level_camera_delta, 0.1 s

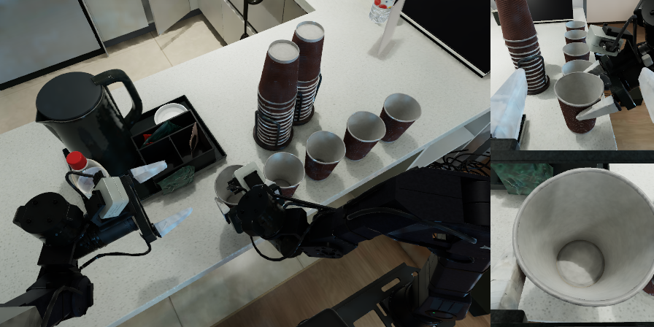R -13 609 288, -47 53 70, 83 -1 56, 82. L -117 484 232, 86 0 51, 50 7 -86, 85. Camera 736, 0 87 50, 100 0 0

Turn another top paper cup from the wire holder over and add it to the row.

R498517499500505500497 L500500500500500500502
